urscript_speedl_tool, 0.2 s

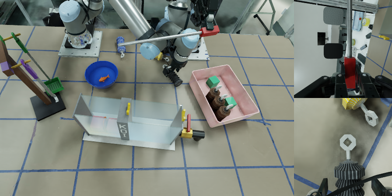R 200 758 615, -6 99 15, 86 -2 50, 77. L 200 301 419, 12 34 -93, -11 94 32, 20. Camera 796, 6 87 50, 100 -7 0

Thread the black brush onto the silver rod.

speedl(in_tool([0.000, 0.000, 0.000, 0.00, 0.00, 0.00]), a=5) # right
rq_move(145) # right
speedl(in_tool([0.000, 0.000, 0.000, 0.00, 0.00, 0.00]), a=5) # left
rq_move(254) # left
